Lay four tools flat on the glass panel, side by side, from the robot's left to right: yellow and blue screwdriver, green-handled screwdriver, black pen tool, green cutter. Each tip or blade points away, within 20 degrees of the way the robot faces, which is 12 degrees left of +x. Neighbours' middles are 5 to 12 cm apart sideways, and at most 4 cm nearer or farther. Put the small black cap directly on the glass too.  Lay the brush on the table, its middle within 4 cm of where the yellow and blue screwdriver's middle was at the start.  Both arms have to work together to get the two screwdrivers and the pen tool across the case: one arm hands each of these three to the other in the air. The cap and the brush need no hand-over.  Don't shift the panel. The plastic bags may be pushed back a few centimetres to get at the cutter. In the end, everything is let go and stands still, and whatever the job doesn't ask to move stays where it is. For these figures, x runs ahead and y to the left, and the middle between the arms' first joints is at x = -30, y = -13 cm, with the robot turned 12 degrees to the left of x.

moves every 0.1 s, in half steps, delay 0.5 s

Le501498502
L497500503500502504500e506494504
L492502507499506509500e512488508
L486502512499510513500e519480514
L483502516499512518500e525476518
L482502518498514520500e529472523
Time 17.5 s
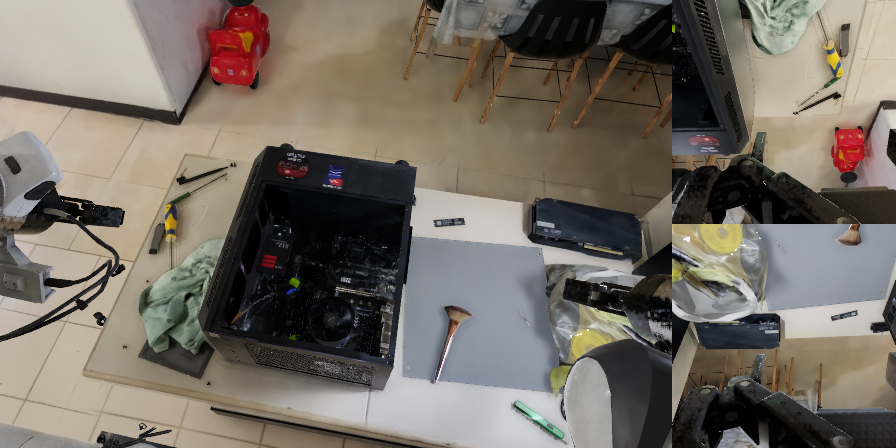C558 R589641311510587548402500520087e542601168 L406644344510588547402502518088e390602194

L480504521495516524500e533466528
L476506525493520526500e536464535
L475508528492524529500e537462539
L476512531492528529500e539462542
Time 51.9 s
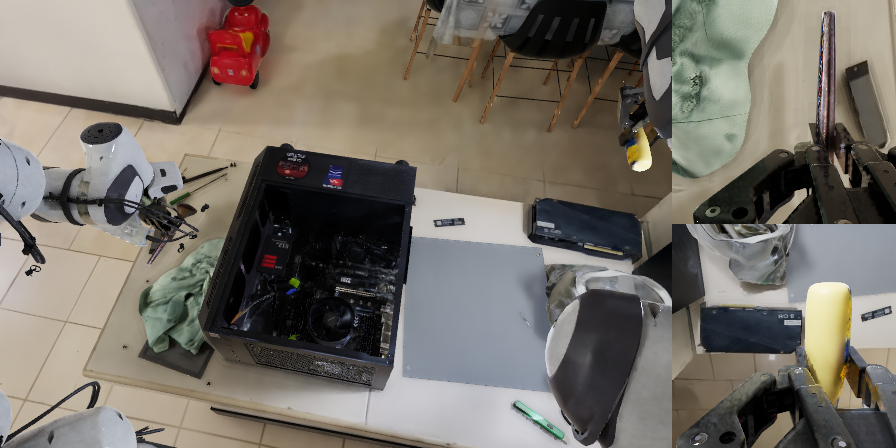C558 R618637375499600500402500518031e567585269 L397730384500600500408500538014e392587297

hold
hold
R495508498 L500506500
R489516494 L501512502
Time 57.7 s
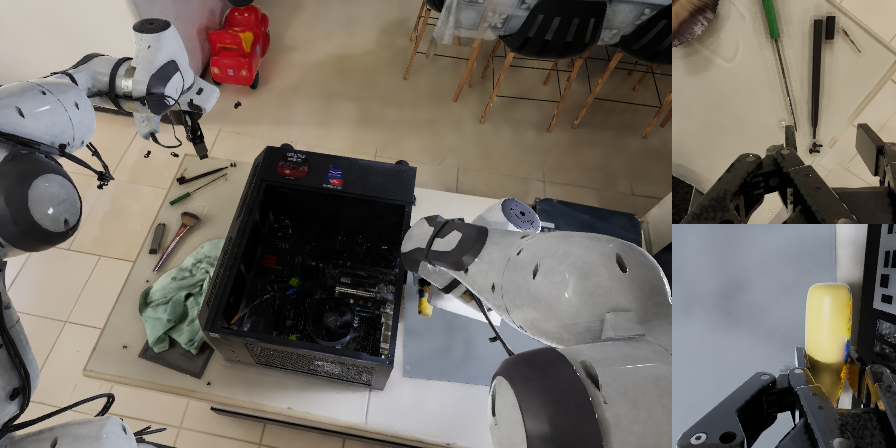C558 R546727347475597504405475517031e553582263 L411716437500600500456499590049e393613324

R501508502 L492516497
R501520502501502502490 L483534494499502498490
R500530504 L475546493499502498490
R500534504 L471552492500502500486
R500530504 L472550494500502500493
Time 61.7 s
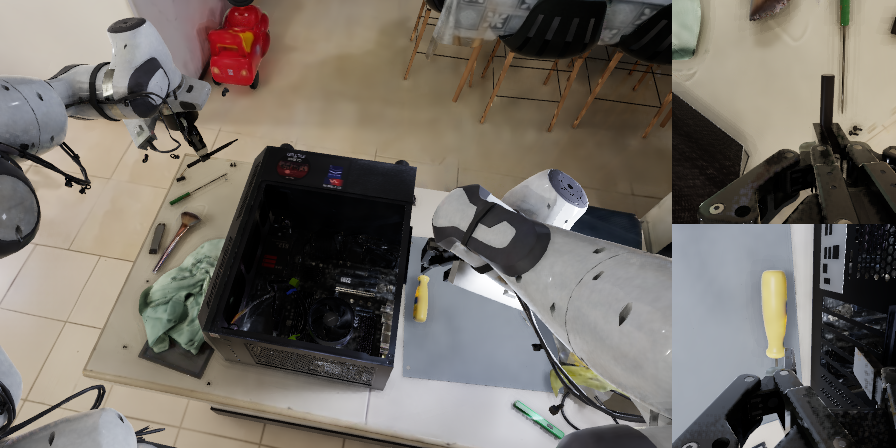C558 R546703349464593507408464516047e558576247 L419705424515599497444511582008e390601314

R461476527500500511500 L545476467491484484491
R463482526502500510500 L545480467492486486491
R465488525502500510500 L547484468493486488491
R460490525500500511500 L547486468492484486491
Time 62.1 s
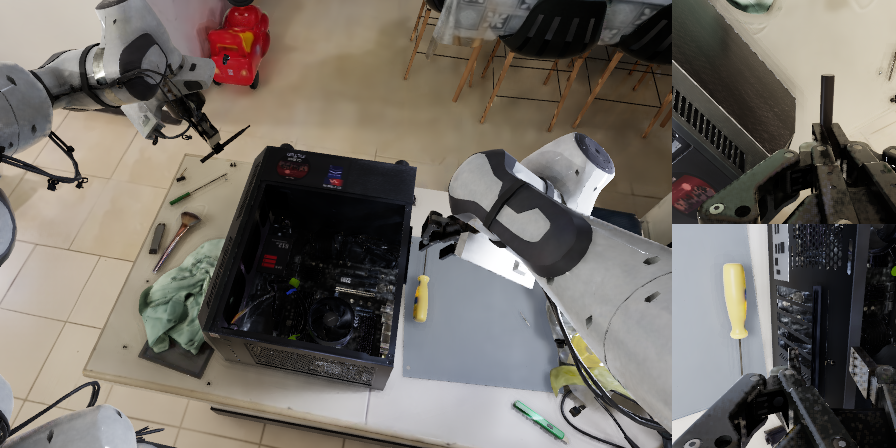C558 R541685353457590508411457516042e559574241 L432689415526596495436521574008e393592305

R461492527501500513495 L548492465492484486491
R464492528503500512495 L547492466492486486491
R463490526502500510495 L547494466490486487491
R461490527500498511500 L547492466490486487491
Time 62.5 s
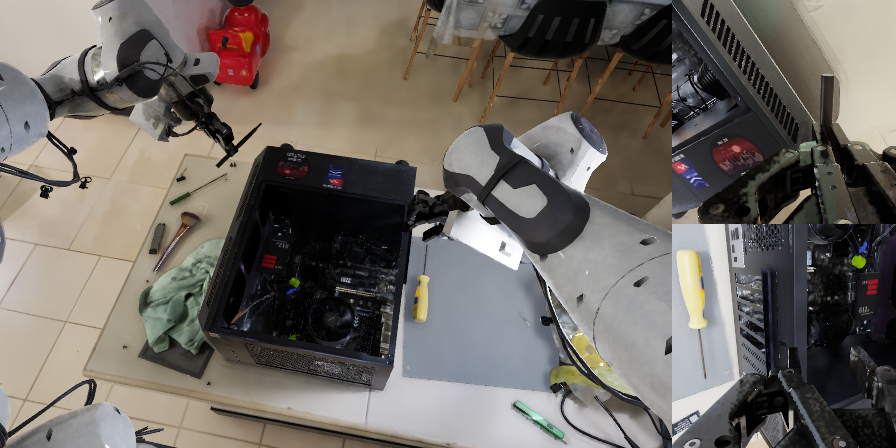C558 R533680358450586509415450515042e558575243 L442683408537593492431532565008e394588300

R462492528500498511500 L547494466490486487491
R464492528503500512500 L548494465490486487491
R461490527503500512500 L549494467490486485491
R460492525502500510500 L547494468490486485491
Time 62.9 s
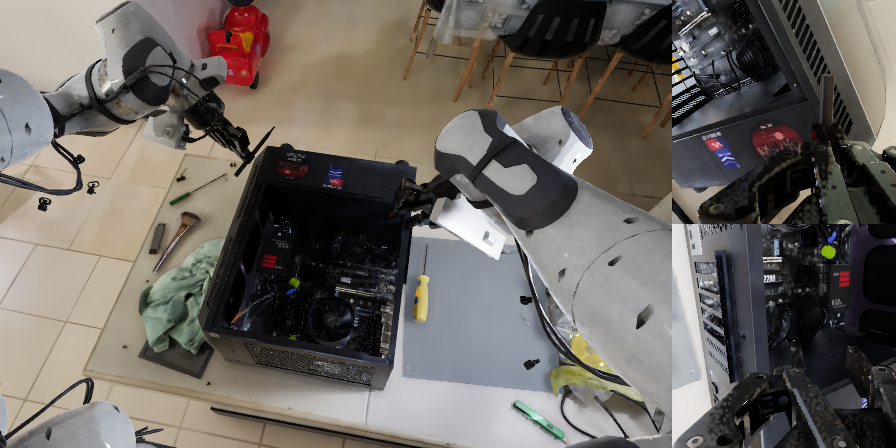C558 R525678364444582510419443515037e557576248 L452681402547588491429543555008e396585296

R464492528500500511500 L547494466488488487491
R462492528500500511500 L547494466488488487491
R464490528503500512495 L547492468488488487491
R461492527503500512495 L546494469488488487491
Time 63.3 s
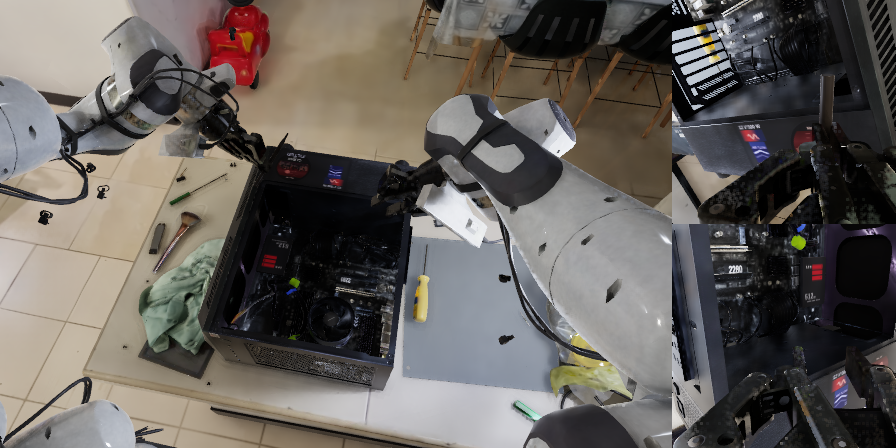C558 R517676370437577511424436513036e555578253 L462680395556582489429555544008e398583293

R462492524502500510495 L545494467487488488491
R467492524501498508500 L542494470488488487491
R477492518500498506500 L527496481493492492491
R484494513500500506500 L522498485493494494491
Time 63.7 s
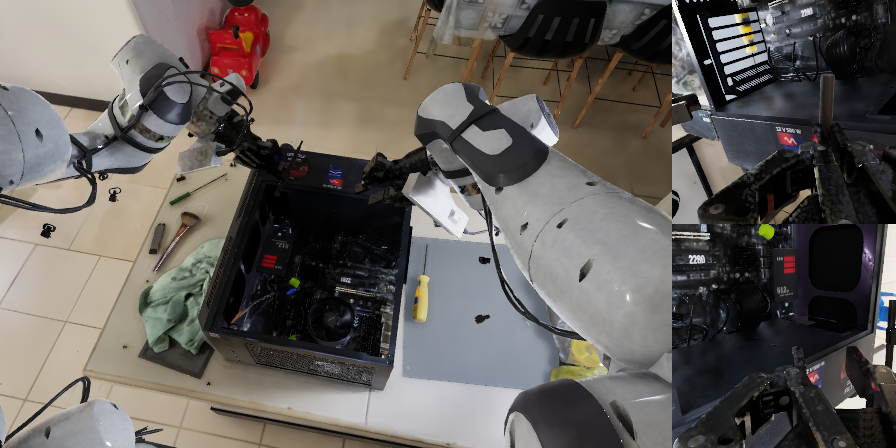C558 R509674376431572512430430513035e554579258 L473679388565575488431565532008e400582290

R485494510 L520496485493496494491
R484496509500500504500 L521498483495496493491
R486498508 L516498487496496495491
R491498506500500504500 L513498490497496497491
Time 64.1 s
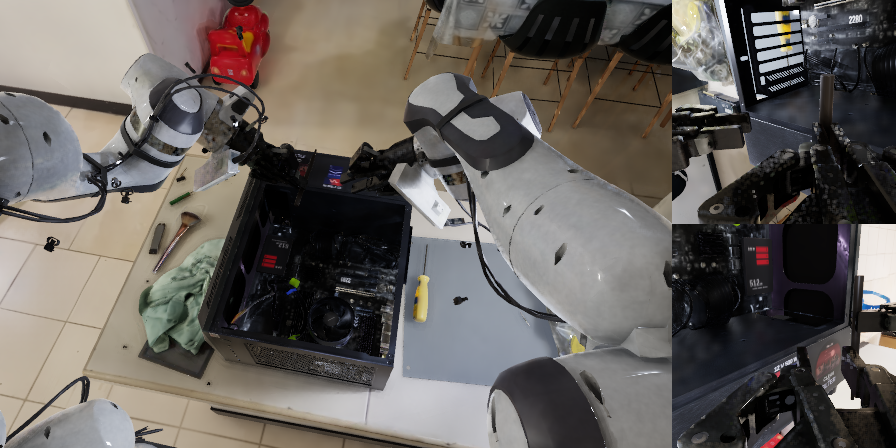C558 R502673381426567513435425512030e552582262 L481678382572568487435573521008e402581288

R493496503 L509500494
R495498504 L508500493497498499491
R493498505501498502500 L511498491497496497491
R491496506 L515498490496496495491
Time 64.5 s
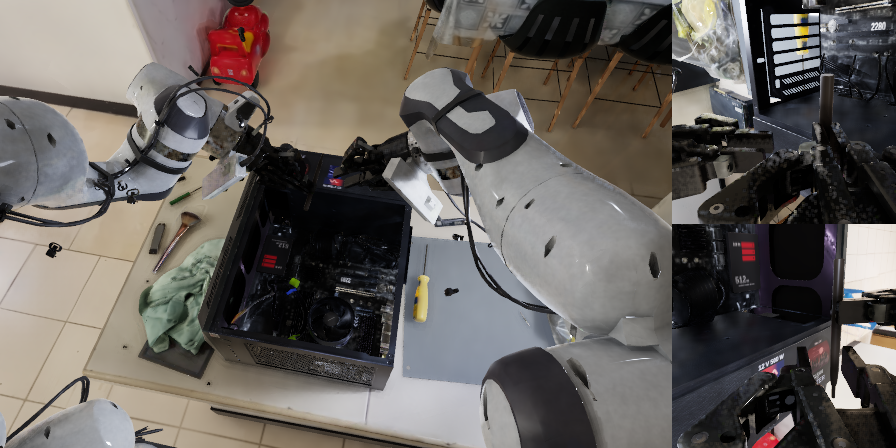C558 R498672383424564513437423512030e552583265 L486677380575564486437576515008e402580287

R494498502 L510500492
L503500497
hold
hold
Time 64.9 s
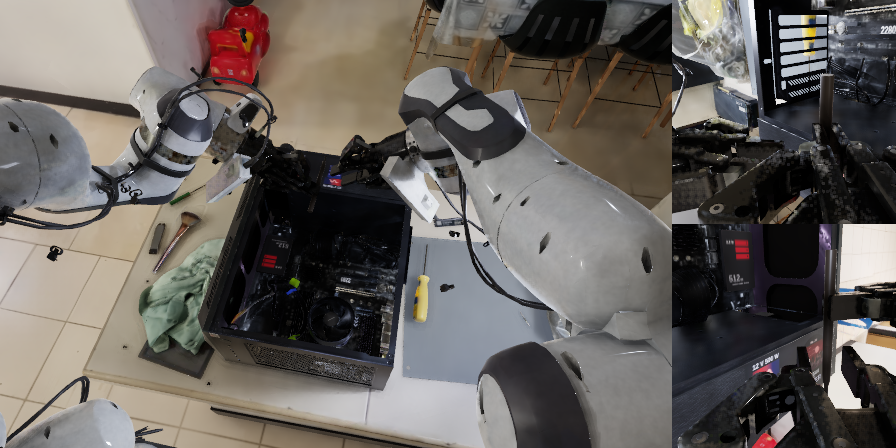C558 R497672384423563514438422511030e551583266 L488677378576563486438578513008e403580287

hold
R492504501
R486512502
R478516505
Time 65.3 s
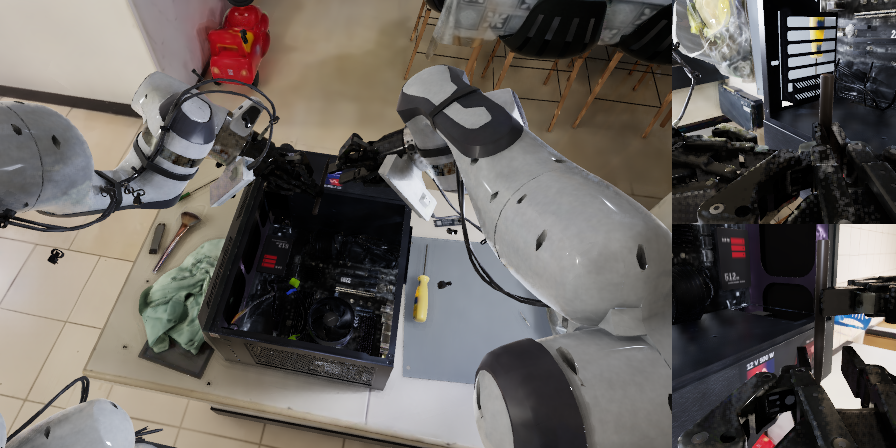C558 R496672385423562513439422511030e551584267 L489677377578561486440579511008e403580287

R481516506
R485512506
R489510505
R489510505
R490506502
R490506502
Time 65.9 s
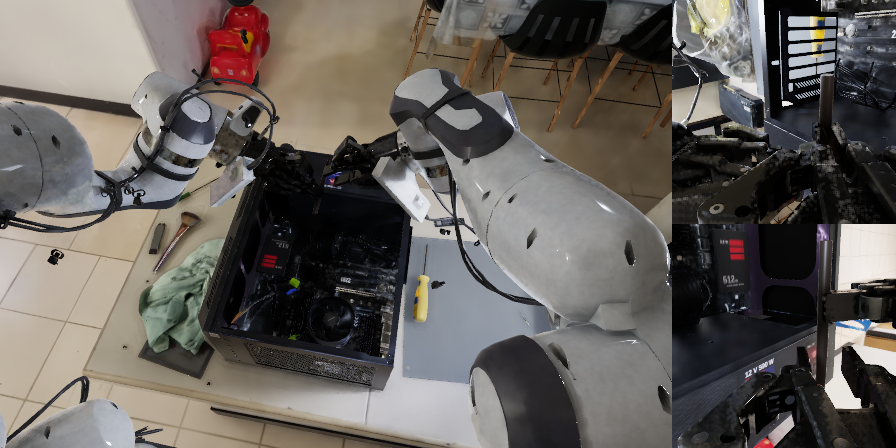C558 R493674385423562513439422511030e550584268 L489676377578561486440579511008e403580286

R491508504
R493508503
R496504502501502502470
R500500500501502502470
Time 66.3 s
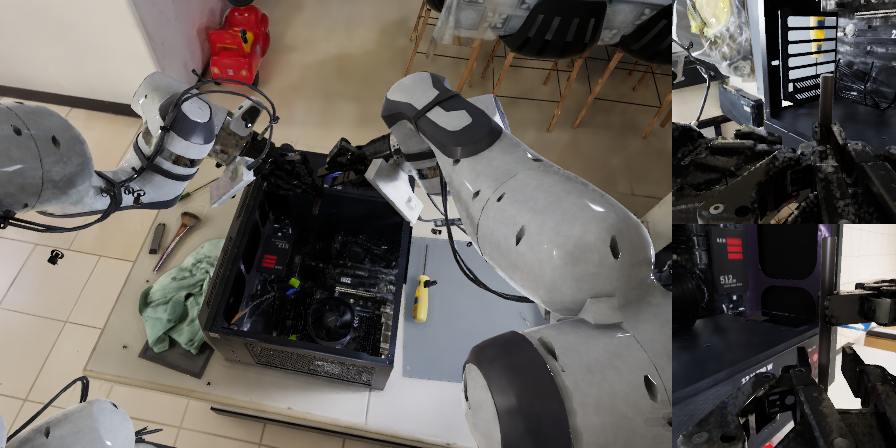C558 R491676386423562513439422511030e549585269 L489676377578561486440579511008e403580286

R500500500500500500473
R499502498500500500483
R500500500500500500490
R500500500500500500490
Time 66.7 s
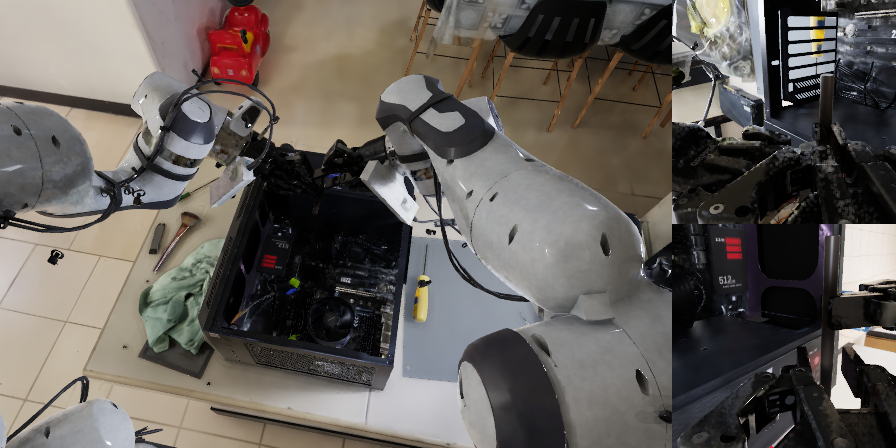C558 R489677386423562513439421511028e549586270 L489676377578561486440579511008e403580286

R500500500500500500490
hold
L500502500500500500520
L500502500500500500520
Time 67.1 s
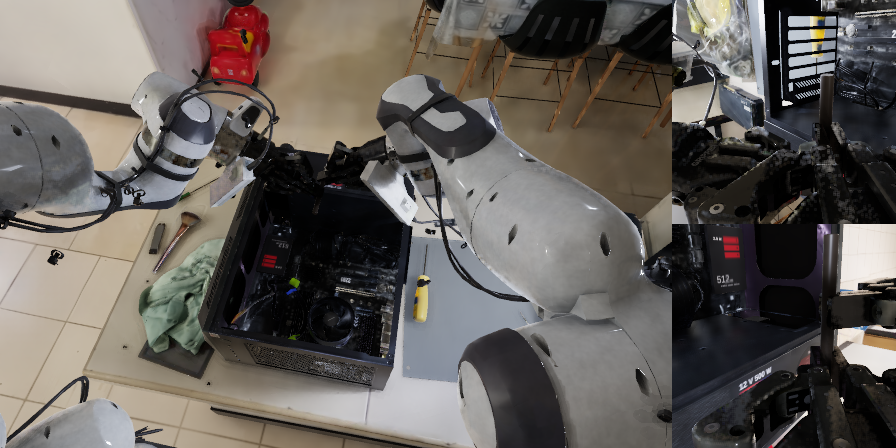C558 R489677386422561513440421511009e549586270 L489676377578561486440579511008e403580286

R500502500 L500502500500500500520
L500502500500500500518
R504498498 L496498502500500500508
R506496498 L494494500
R526488494501500497490 L473482507
R542482487500500496490 L453472511501502502500
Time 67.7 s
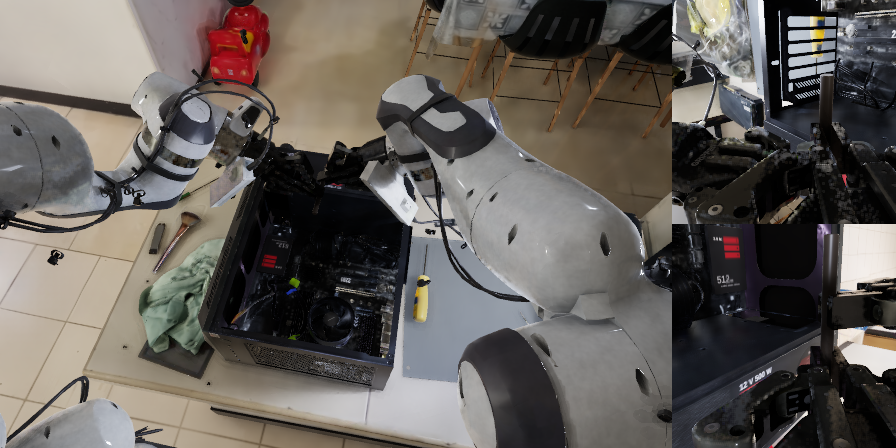C558 R489677386422561513440421511009e549586270 L489677377578561486440579511016e403580286

R557486481497500493490 L440478516504504505500
R556498477495498489490 L444494516506506510500
R554508478497498486490 L451506518509508511500
R552506479497500486490 L449506518509508511500
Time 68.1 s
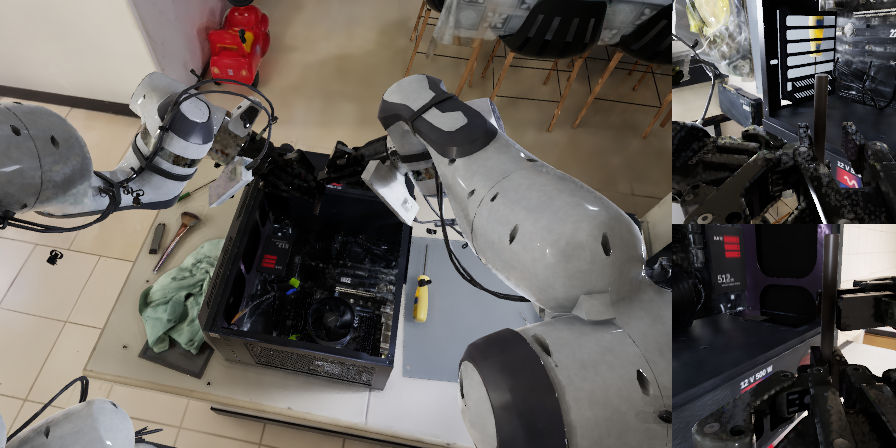C558 R490677387422562514439421511009e549586269 L488676378578562487439579511029e403580286

R556504477497500486490 L446508520509508511500
R556506479498500486490 L446510520509510511500
R554506480497500486490 L448510521509510511505
R554506480497500486490 L446510522507508512505
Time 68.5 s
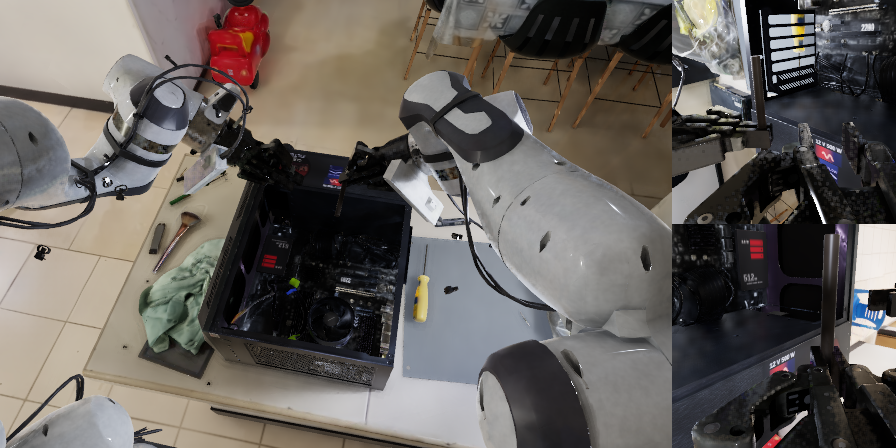C558 R501675383426566513435425512009e552583265 L477673381574566487436575516029e403579284

R554506478497500486490 L446512522508508514500
R556506477497500486490 L448510521508510514500
R556510477497500486490 L449512523507510512500
R554510480497500486490 L446516522507510512500
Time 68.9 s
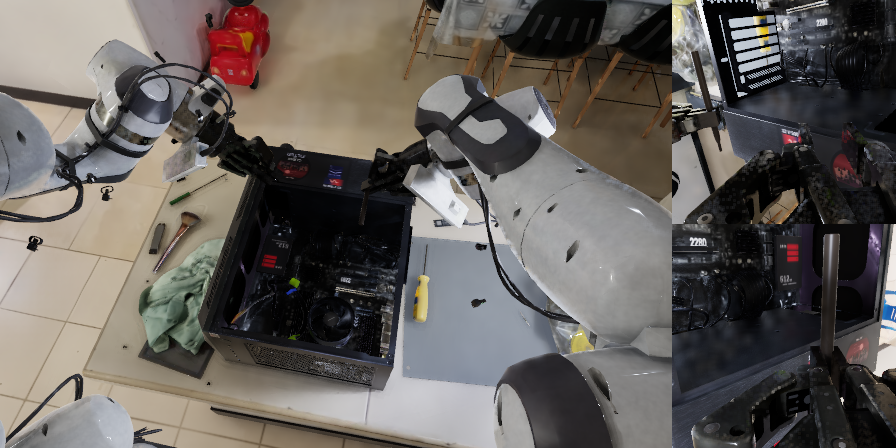C558 R512676380433574512428432513009e554581262 L466675385568573488431568525029e401579284

R552516479497500486490 L448518521507510512500
R553518481498500486490 L448518521507508512500
R551524482498500486490 L451520522509508511500
R551526482497500486490 L450526520507510512500
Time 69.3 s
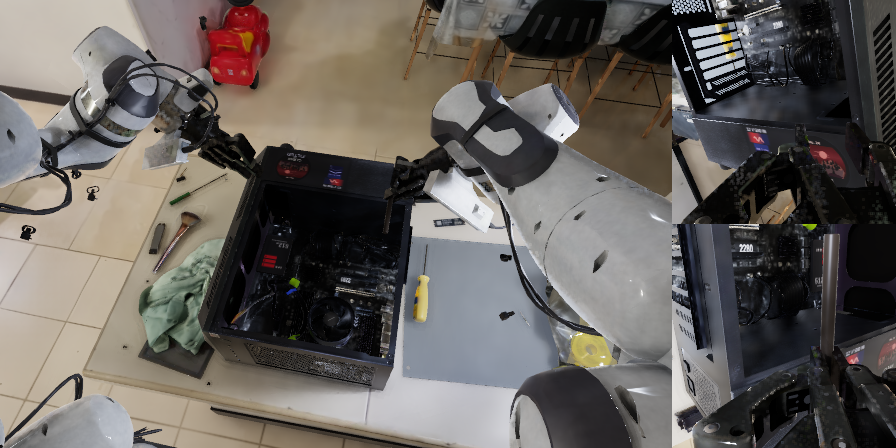C558 R524678376441580510421440514009e555580258 L455677390560579489427559534034e399580286

R547530483497500486490 L452528520508510514505
R545532484498500486490 L451526522508510514505
R543538485498500486490 L453528521507510512505
R542538485497500486490 L454532521505510513500
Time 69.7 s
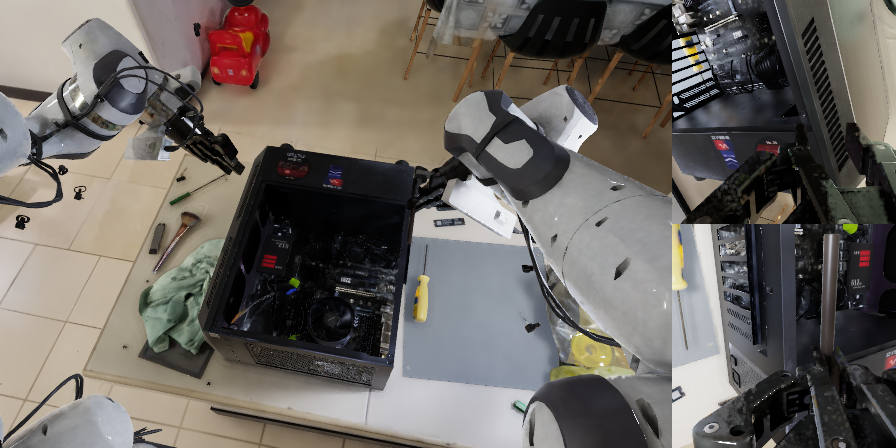C558 R535681372449586509416448515009e557579256 L444681394552585491425551542034e396581289

R540540488497500486490 L455534523505510513500
R539544489498500486490 L456534520506510515500
R534548488498500486490 L456534520506510515500
R536546488497500486490 L456534520505510513500
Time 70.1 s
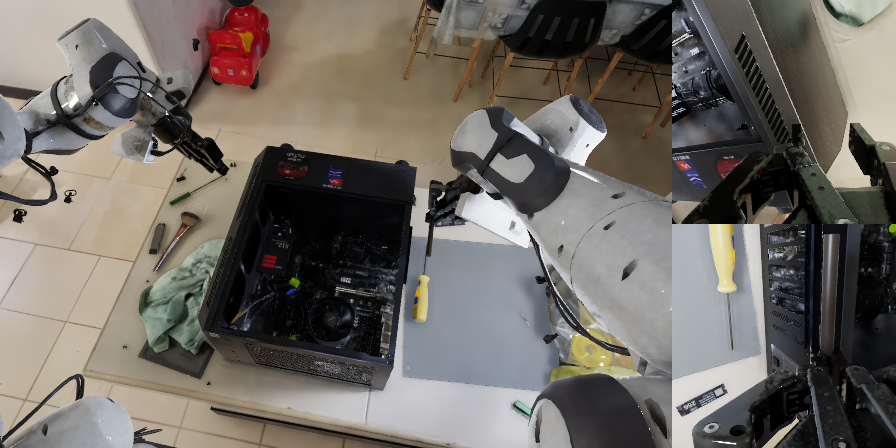C558 R544688369458590507411457516009e558579256 L434686398543590492424541551039e394583292

R535546490497500486490 L456534520505510513500
R537546491498500486490 L452534520505510513500
R535546490498500486490 L454534521506510515505
R536546488498500486490 L456536520503510514505
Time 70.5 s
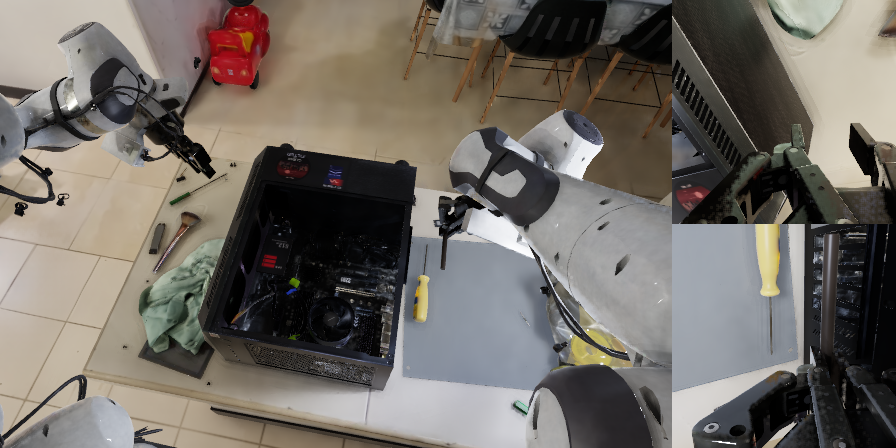C558 R553696366466594506407466516009e558579258 L425693402534594494425531558040e391586296

R535546490497500486490 L456536520503510514505
R535546490497500486490 L454534521503512514500
R535546490498500486490 L454534521504512516500
R537546489498500486490 L456534520504510516500
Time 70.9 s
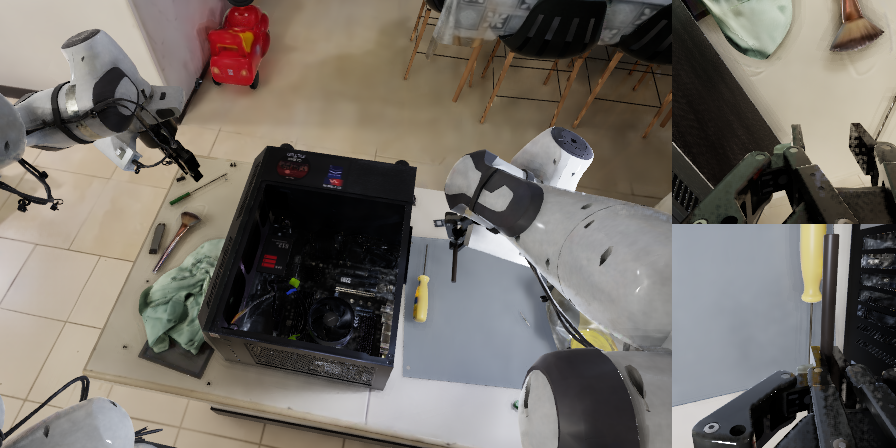C558 R560706364476597504405475517009e558581261 L415700406525597496427522565040e389588299

R532542489499500487490 L458534519503508514500
R527536493497500488490 L462528518502508510500
R521528494498500490490 L469520515501508508500
R517522495499500492490 L477516512501506508500
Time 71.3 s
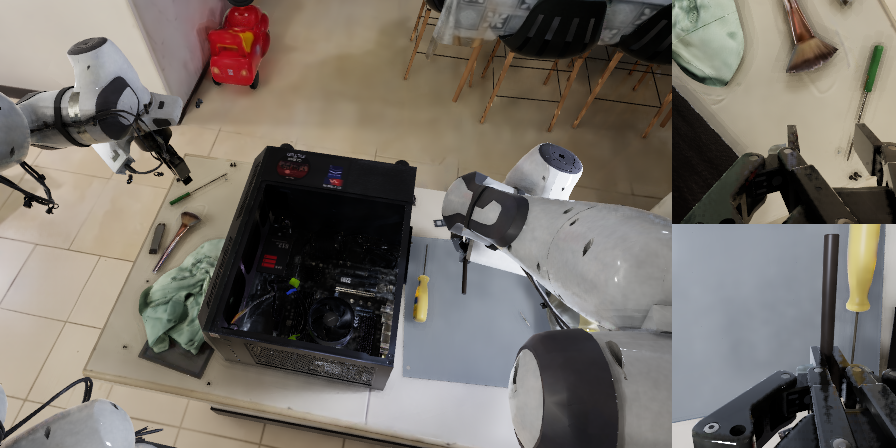C558 R567715361485599502403485517009e557583265 L406708410515599497431513571046e387592303

R516518496 L481514508501504508500
R514516497498500496490 L484512509502502506500
R510514498498500496490 L486510508502502504500
R510512498500500494490 L485510506500502504500
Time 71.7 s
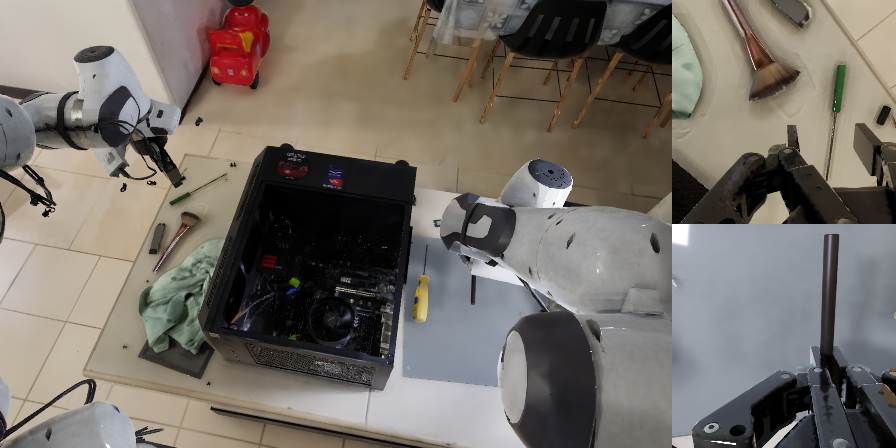C558 R573724359493600501402493517009e557585269 L398714413507600498435506576046e386595307

R510512498 L487510505500502506500
R507512497 L487508505
R508512499498500496490 L490506506502502504500
R504506500 L491504504
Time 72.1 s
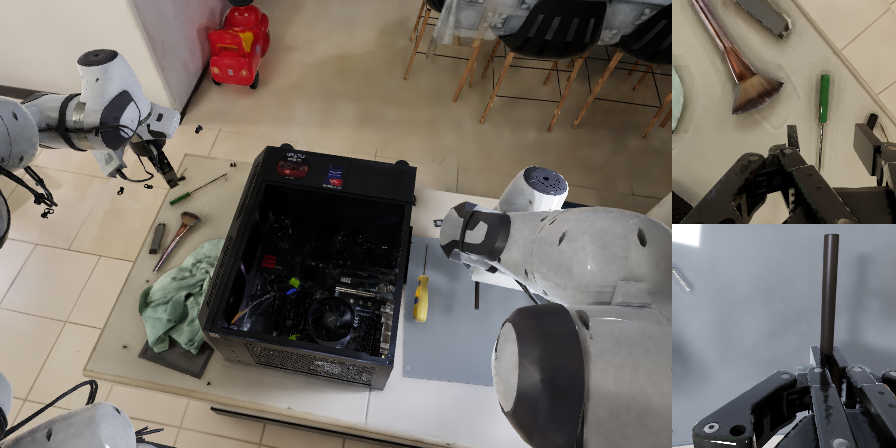C558 R576727358497600500402497517009e557586271 L395716414503600499437503578046e386597309

R503502501 L496504502
hold
hold
hold
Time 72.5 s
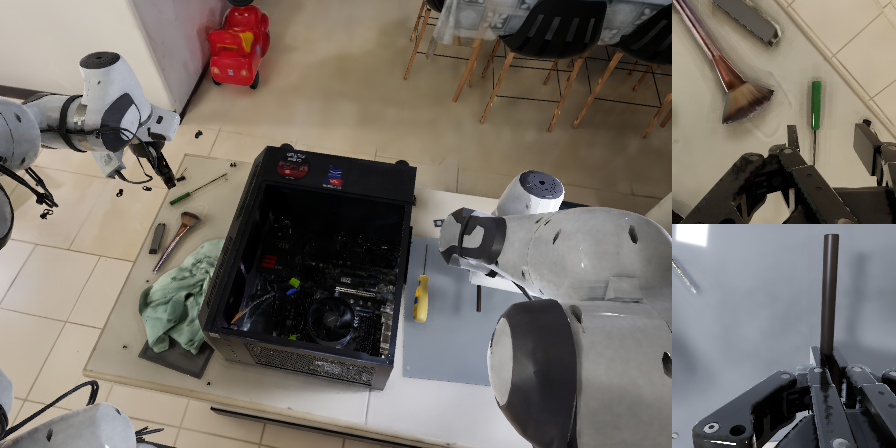C558 R578729358499600500402499517009e556587272 L393718415501600500439501579046e386598309

hold
R501506502 L496510500
R501512502 L496520500
R501526502 L495540498500500500491
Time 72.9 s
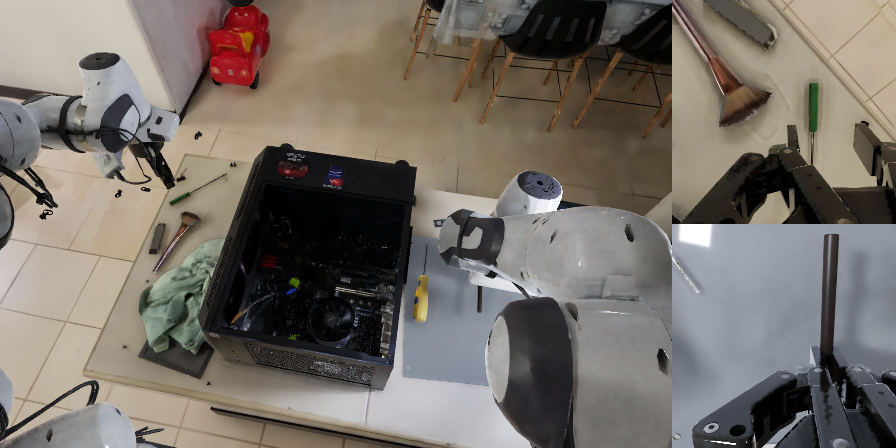C558 R578730358500600499402500517009e556587273 L393718416501600500439500579046e385598310

R499534503 L493552499500500500491
R499534503 L492558497500500500485
R500526504 L493550499501500502492
R499514503 L496530500501500502494
R501508502 L498522501
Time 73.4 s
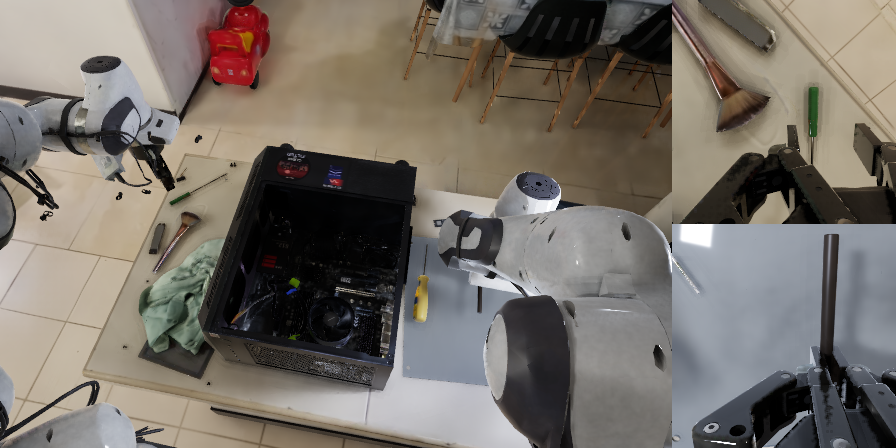C558 R578731358501600499402501517009e556588274 L392721415500600500439500579045e385599311

R501506502 L497522499
R501506502 L496528502
R499506503 L499524503
R498504501 L499510503
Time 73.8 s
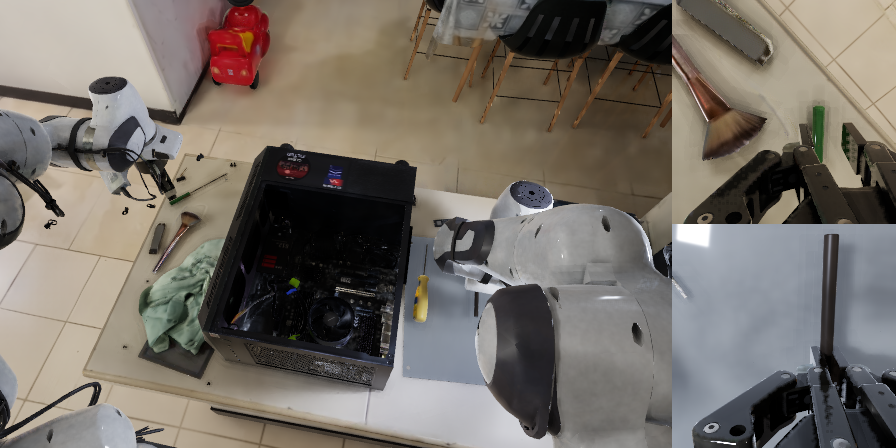C558 R578737358501600499402501517009e556591278 L391732415500600500439500579029e383603314

L498508501
L498512501
L498516501
L499512503
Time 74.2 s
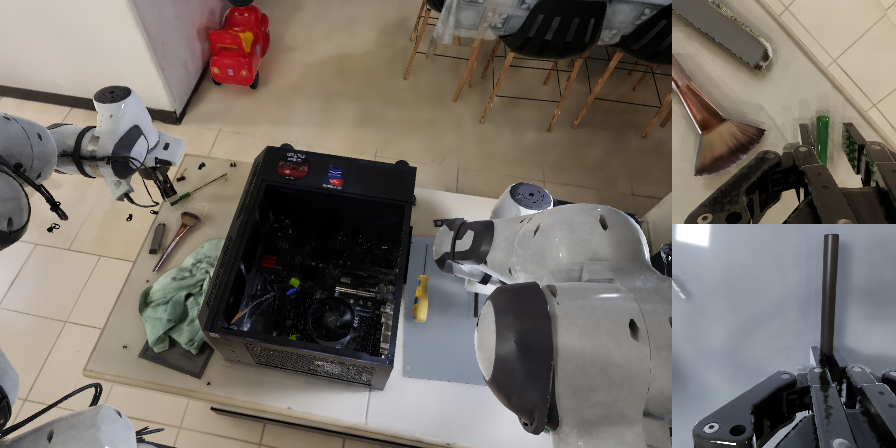C558 R578738358501600499402501517009e556591278 L390737414500600500439500579029e383606316

R500502500501500502516 L499506503
R500502500501500502516 L499504503
R500500500500500500516 L500504500
R500500500500500500507
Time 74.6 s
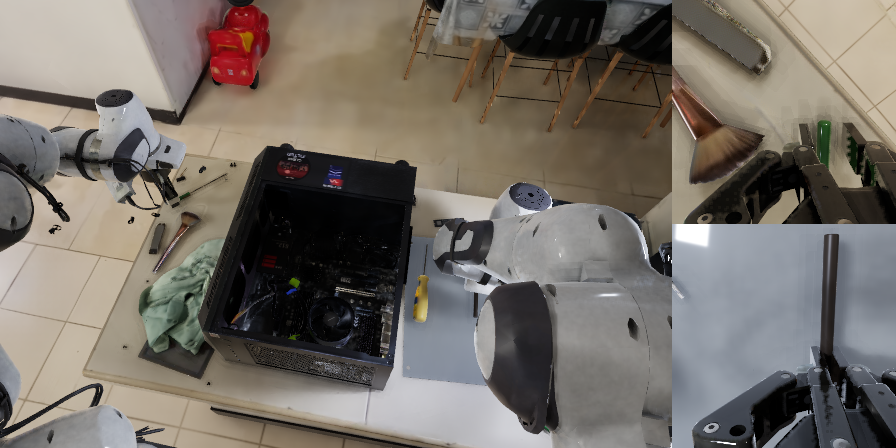C558 R578738358501600499402501517009e556591278 L390739414500600500439500579029e383607317

L499500503500500500471
L499500503500500500471
L498500501498500501474
L500502500498500501485
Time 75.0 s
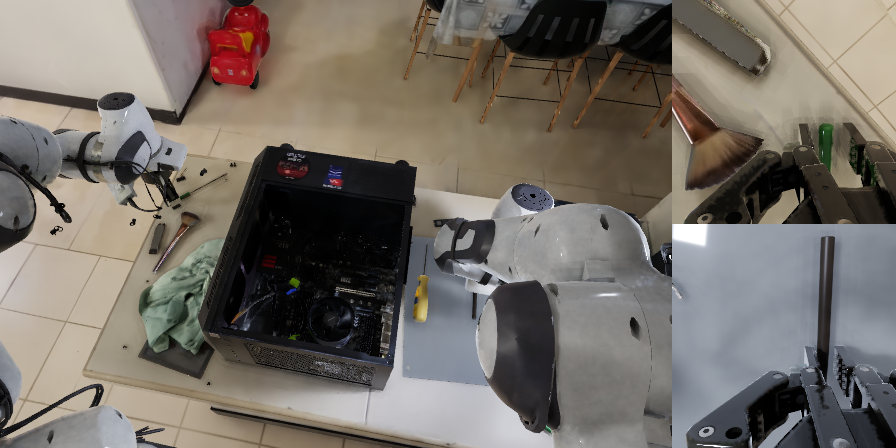C558 R578739358500600499402500517022e556592279 L390741414500600500439500579029e383608317

L500502500500500500489
L500502500500500500488
L499502498500500500488
hold
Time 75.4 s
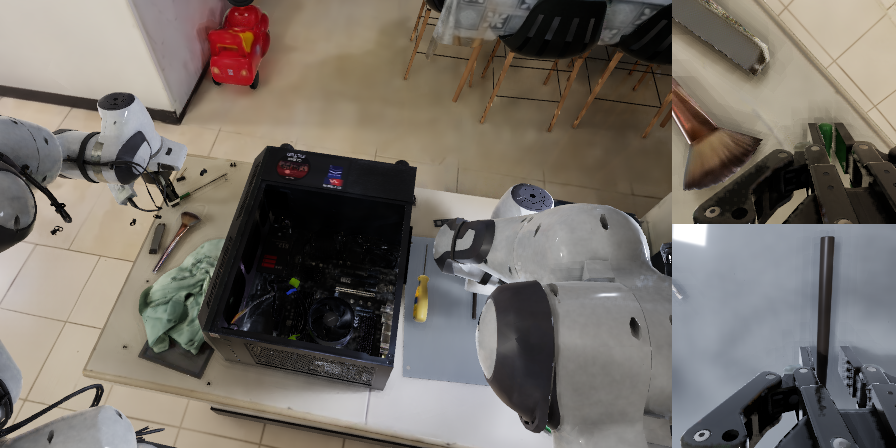C558 R578739358500600499402500517025e556592279 L390741415500600500439500579013e383608318

hold
R498488501 L503482497
R496474502 L505462496
R484440504502500504500 L526424489500494494490
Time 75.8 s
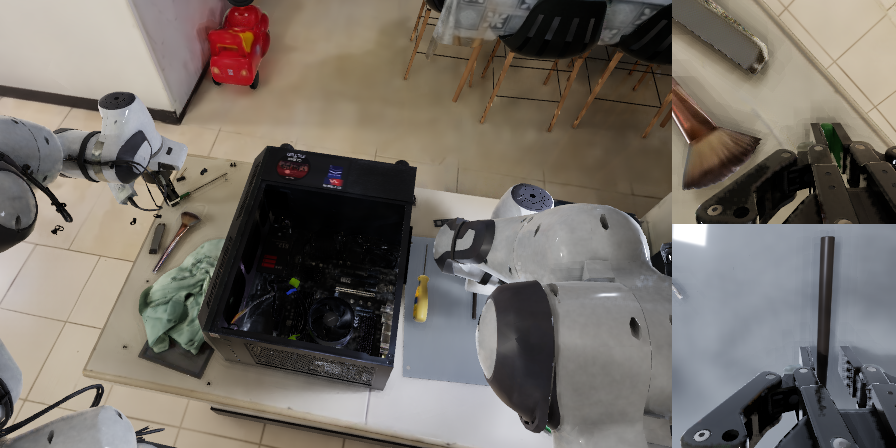C558 R578739358500600499402500517025e556591278 L390741415500600500439500579011e383608317

R472416505500500506500 L547400483497490488490
R455410507501500513500 L565398474497490486490
R449418512502500514500 L573406472496490484490
R442424517502500516500 L577412471495488483490
R442422517502500516500 L572410471495486483490
R442420517503500518500 L572408471496488484490
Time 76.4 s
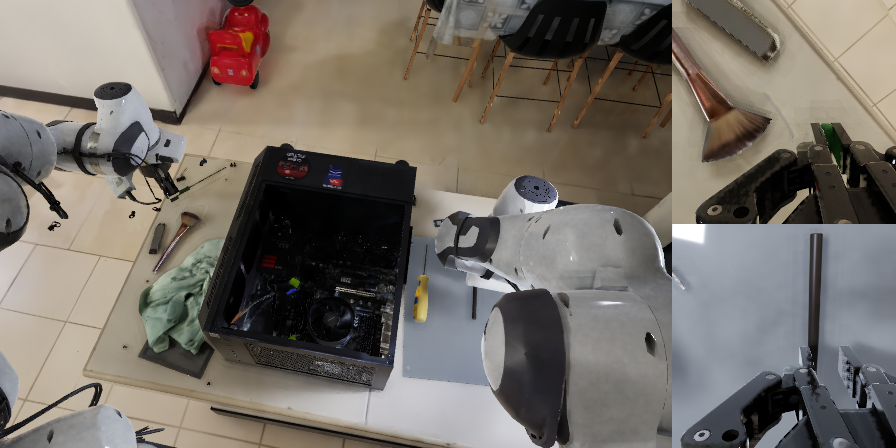C558 R576731359498600501402498517025e556588274 L393732414502600499437502578011e384603314

R444422516502500516500 L576410469496488484490
R441424515500500517500 L576412469496488484490
R440422518500500517500 L576412469495488483490
R437424519503500518500 L574426470493488483490
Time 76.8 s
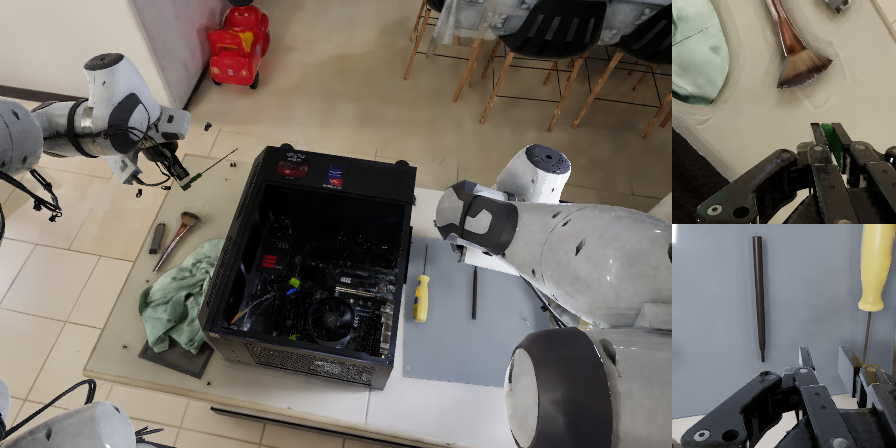C558 R566714362488599502402488517025e557582264 L408712408513599497431511572011e388593305

R435428520502500516500 L573440472493488483490
R434444518502500516500 L562462477494488485490
R438454519502500516500 L552470479494490485490
R463478511502500510500 L530482488496494491490
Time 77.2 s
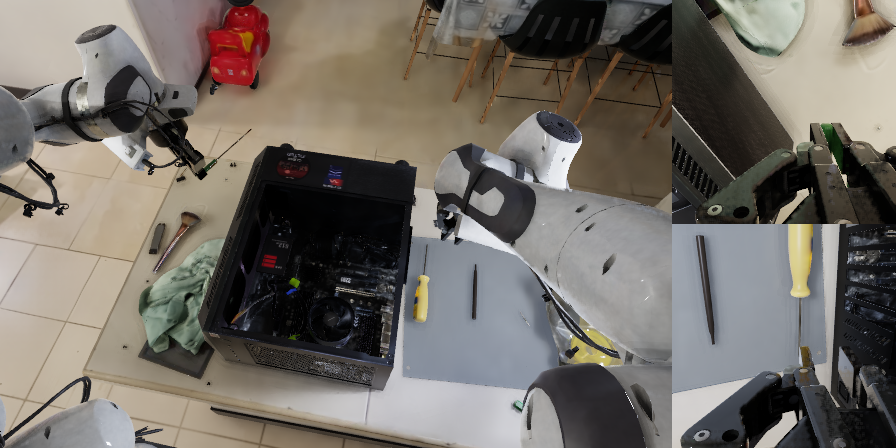C558 R554697366477597504404476517025e557579258 L423694402524597495427521564011e393585295

R469482508502500510500 L532484489495492489490
R461482510502500514500 L545482484495490487490
R450478514503498518500 L557482477493490483490
R453482517502498516500 L557482477492488486490
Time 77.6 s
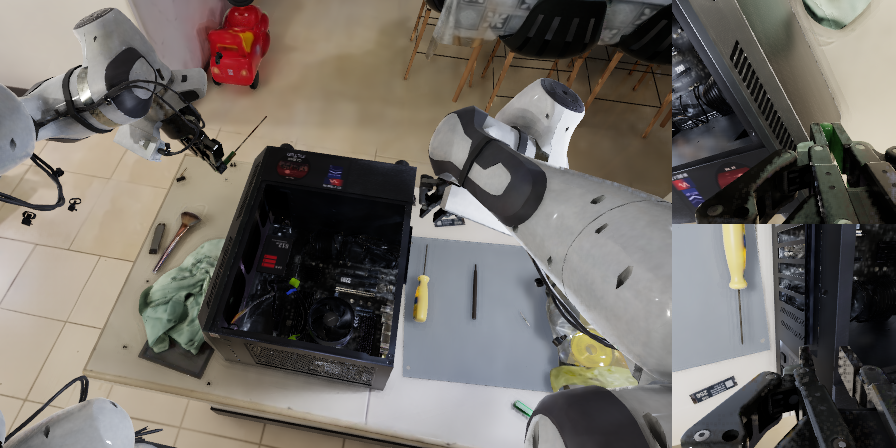C558 R541684370466594506408465516025e557578255 L437684397535593493424533556011e397582290

R453486517502500516500 L556488479491488484490
R452486515503500518500 L556492479492490486490
R452488515503500518500 L556492479492490486490
R453490517502500516500 L557494481492490486490
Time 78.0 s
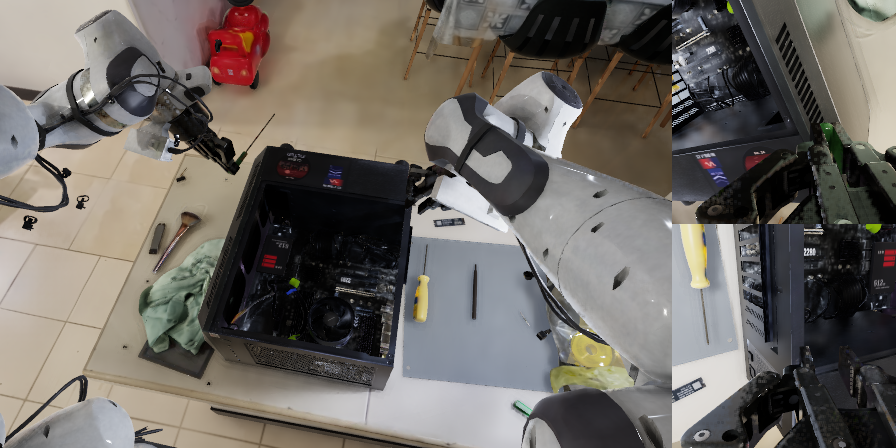C558 R533679372458590508411457516025e556578255 L445681394543590492424541550011e399581288

R451492518502498516500 L557492481491490484490
R450490516503498518500 L556494479491490484490
R452490515503500518500 L557494481491490484490
R453490517504500516500 L559494480492490486490
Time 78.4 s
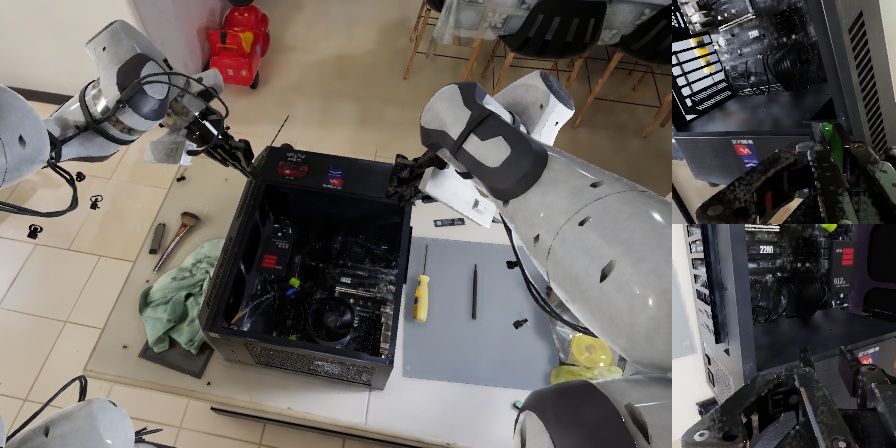C558 R524676375447584510417446515025e555579257 L457679390553584489425552540011e400580287

R451490518504500516504 L559492480490490487490
R453492517502500516500 L555492482490490487490
R472496511503500512500 L533494491494494491490
R476494510502500510500 L529496492496496491490
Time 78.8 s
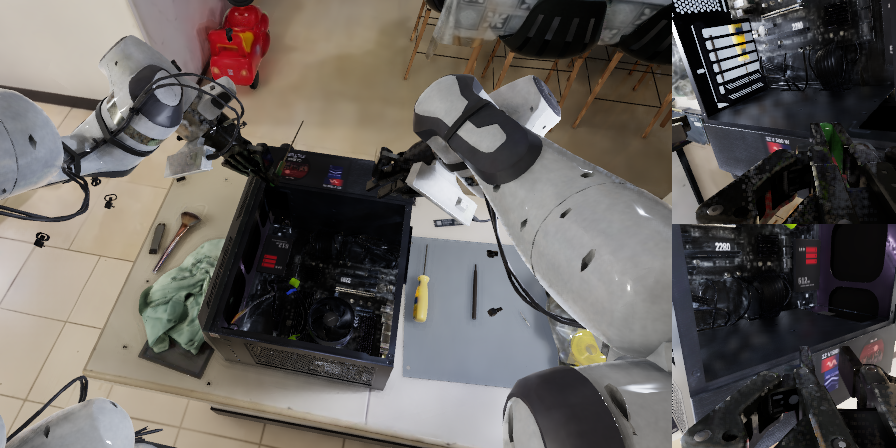C558 R514675379438577511424437514025e554580260 L468679385563577488428563530011e401580286

R473490509502500510500 L531494492494494491490
R469492508502498510500 L536494488494494491490
R480498508503498507500 L525496492498496494490
R485496506 L519494494498498494490
